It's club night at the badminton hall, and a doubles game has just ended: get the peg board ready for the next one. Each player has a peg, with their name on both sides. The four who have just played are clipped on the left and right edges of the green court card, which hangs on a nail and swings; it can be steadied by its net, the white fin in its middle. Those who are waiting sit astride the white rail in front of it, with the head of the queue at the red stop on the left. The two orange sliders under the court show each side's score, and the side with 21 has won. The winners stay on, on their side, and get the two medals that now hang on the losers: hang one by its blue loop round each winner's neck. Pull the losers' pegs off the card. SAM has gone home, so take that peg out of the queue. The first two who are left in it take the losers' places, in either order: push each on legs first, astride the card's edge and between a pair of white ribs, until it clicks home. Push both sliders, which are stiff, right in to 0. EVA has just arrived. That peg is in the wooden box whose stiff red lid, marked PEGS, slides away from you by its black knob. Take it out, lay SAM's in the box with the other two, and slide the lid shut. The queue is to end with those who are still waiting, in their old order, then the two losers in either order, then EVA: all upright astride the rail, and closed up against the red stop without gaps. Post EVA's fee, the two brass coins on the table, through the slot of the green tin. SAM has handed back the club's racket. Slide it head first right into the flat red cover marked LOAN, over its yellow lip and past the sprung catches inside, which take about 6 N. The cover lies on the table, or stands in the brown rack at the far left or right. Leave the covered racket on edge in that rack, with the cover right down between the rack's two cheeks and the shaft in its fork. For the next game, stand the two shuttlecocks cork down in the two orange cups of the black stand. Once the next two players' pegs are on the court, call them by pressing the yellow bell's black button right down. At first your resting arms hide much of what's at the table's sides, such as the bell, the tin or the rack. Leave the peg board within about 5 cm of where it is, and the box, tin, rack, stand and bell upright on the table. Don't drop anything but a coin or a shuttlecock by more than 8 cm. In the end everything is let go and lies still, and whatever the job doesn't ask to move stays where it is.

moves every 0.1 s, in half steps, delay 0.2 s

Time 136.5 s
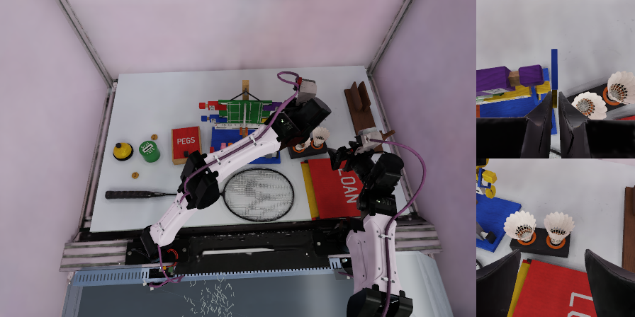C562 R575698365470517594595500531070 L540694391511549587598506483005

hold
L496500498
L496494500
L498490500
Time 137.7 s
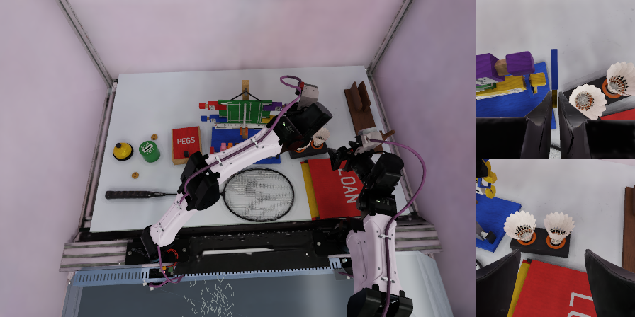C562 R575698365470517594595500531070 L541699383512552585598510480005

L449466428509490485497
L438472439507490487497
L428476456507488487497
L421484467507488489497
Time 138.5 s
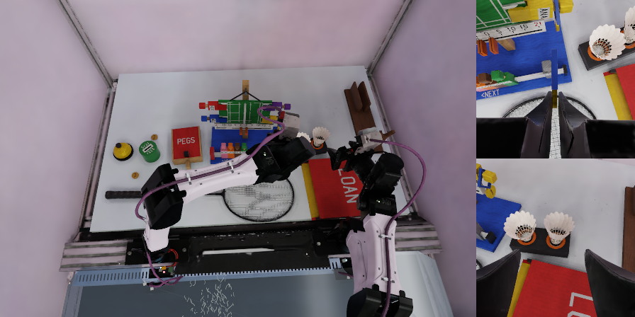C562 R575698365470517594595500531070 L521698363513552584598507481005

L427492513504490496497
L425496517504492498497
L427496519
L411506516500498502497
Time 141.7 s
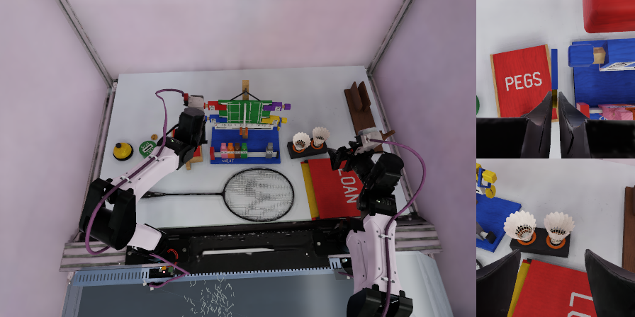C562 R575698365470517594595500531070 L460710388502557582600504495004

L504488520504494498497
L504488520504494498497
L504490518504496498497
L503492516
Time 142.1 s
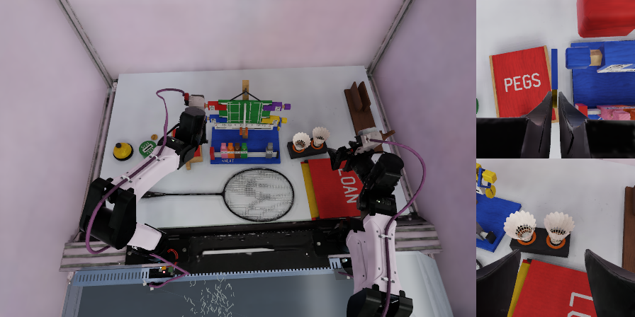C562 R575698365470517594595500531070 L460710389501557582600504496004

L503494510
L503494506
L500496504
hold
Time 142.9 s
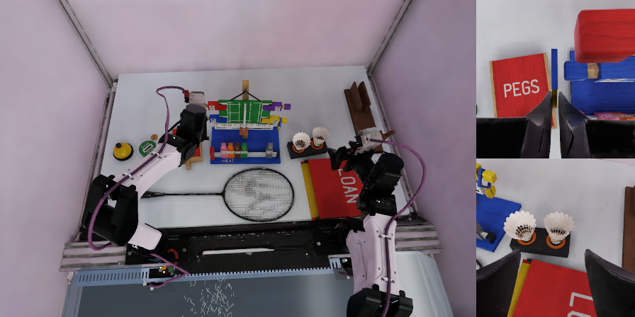C562 R575698365470517594595500531070 L461709391501555583600503497004

L502498498
L502494498502500500497
L512494497502502500497
L522494498500506500497
L528494497500506498497
L526494500500506498497
L524500500500506500497
L522504498
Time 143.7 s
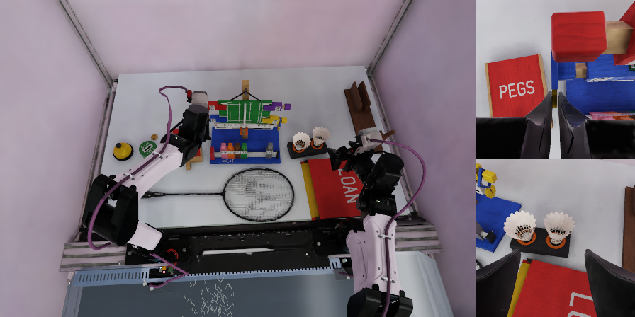C562 R575698365470517594595500531070 L465707391503555584600502495004

L522502498498506500497
L522500500
L516496503
L510498501
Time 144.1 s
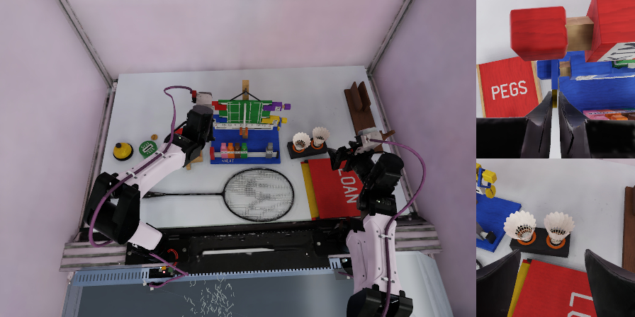C562 R575698365470517594595500531070 L468708391505555583600503492004

L506500499
hold
hold
hold
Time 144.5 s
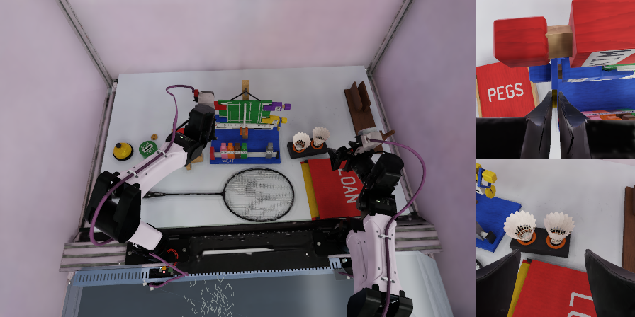C562 R575698365470517594595500531070 L469708391506555583600502492004

hold
L500504496
L498504496
L498504496
L496502498502492502497
L494500503508482503497
L499488512524484500497
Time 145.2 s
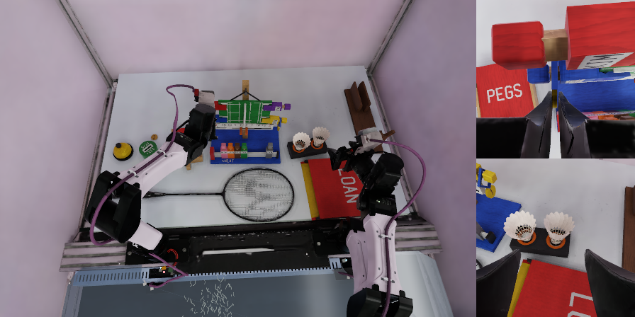C562 R575698365470517594595500531070 L469707391505554584600502493004

L504476522538490496497
L500478522546494494497
L499482516548498494497
L497482510548500496497
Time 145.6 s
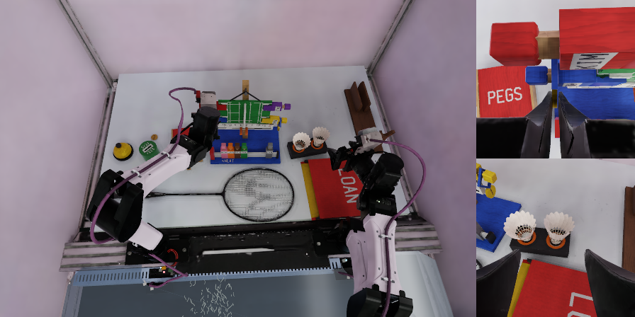C562 R575698365470517594595500531070 L470707393500545589600502498004

L497480508548500498497
L495486507540500500497
L494492503532500501497
L494500501526500502497
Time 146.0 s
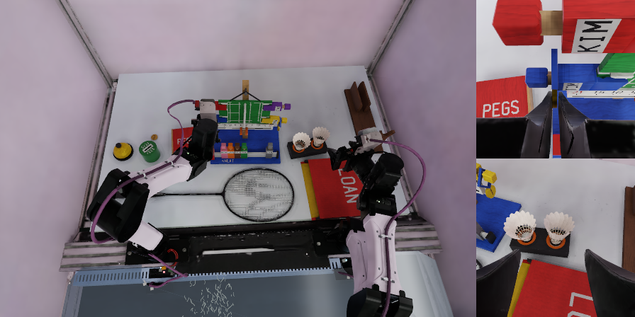C562 R575698365470517594595500531070 L470707393501529596600501499004

L494500499518502502497
L492506497514502503497
L491510495511502505497
L491516493511502505497
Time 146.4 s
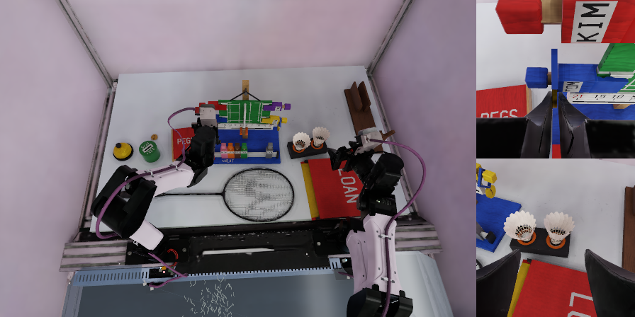C562 R575698365470517594595500531070 L470707394501521598600502499004

L491516493509502505497
L491514493507500505497
L493510491505502506497
L493508491
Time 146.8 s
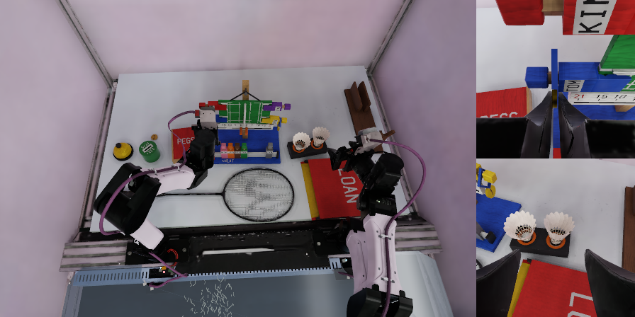C562 R575698365470517594595500531070 L470708395500517599600502499004

L493510491
L493512491
L493512491
L497506494
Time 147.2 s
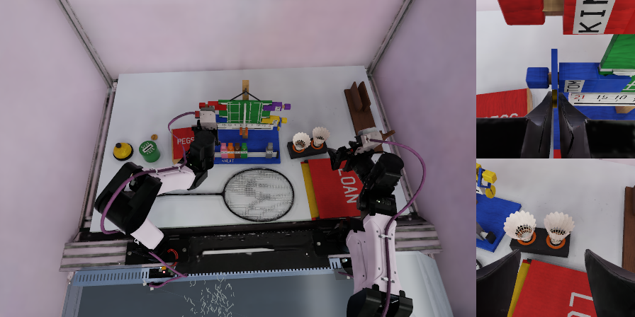C562 R575698365470517594595500531070 L469708394500516599600503499004

hold
hold
hold
hold
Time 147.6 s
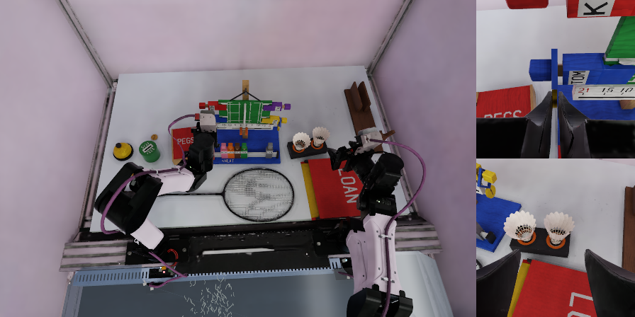C562 R575698365470517594595500531070 L469709393500515599600505499004

hold
L500500500498500498521
L500500500498500498521
L500500500498500498518
hold
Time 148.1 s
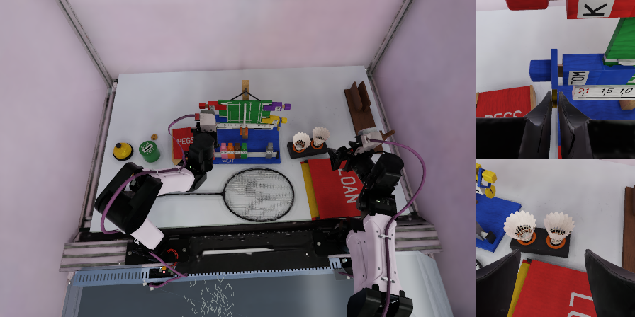C562 R575698365470517594595500531070 L469709393500515599600505499023

hold
hold
hold
L502496500
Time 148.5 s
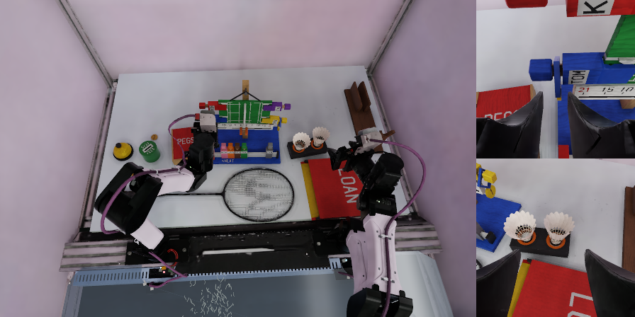C562 R575698365470517594595500531070 L468710393500516599600505499024

L502494502
L502492502
L500492502
L494490474502496500500
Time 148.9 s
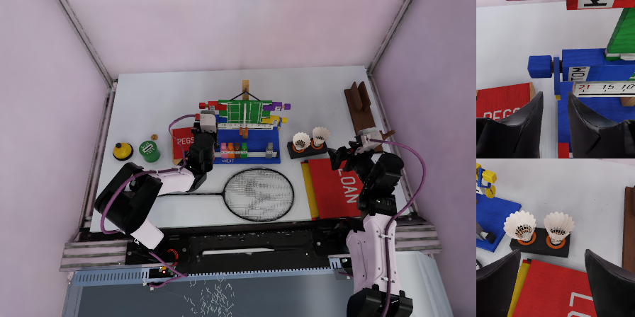C562 R575698365470517594595500531070 L469710393501517598600505499024

L487490445500492502500
L501488428502490502500
L517496420502486502500
L541510446500486504500
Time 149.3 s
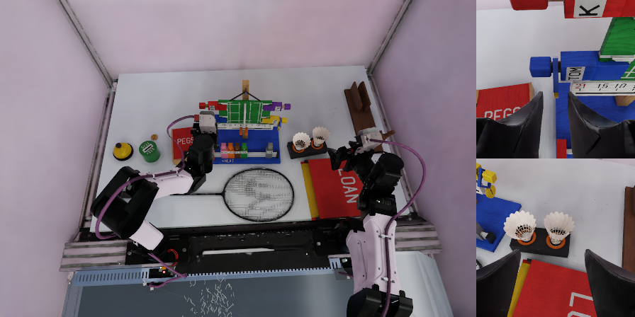C562 R575698365470517594595500531070 L471705386502513599600502498024

L553526467497486506500
L559528487497488506500
L548520502499488506500
L556508503500488504500
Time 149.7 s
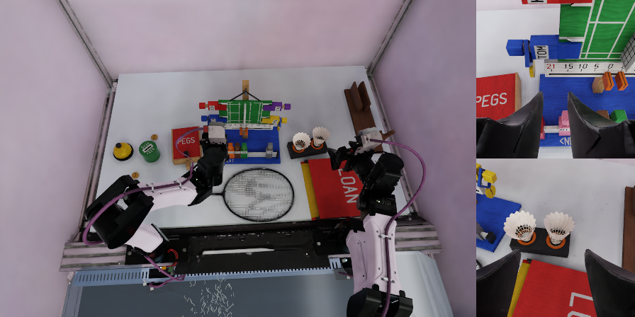C562 R575698365470517594595500531070 L482706380502513599600503498024

L562504500500490504500
L578504501501490506500
L558512499499492506500
L554514499499490508500
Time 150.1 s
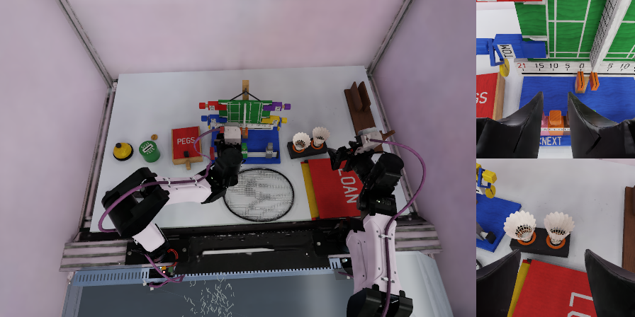C562 R575698365470517594595500531070 L492704380502512599600502498024

L554510499499490508500
L574502501501492506500
L564506498501494506500
L562516498501494506500
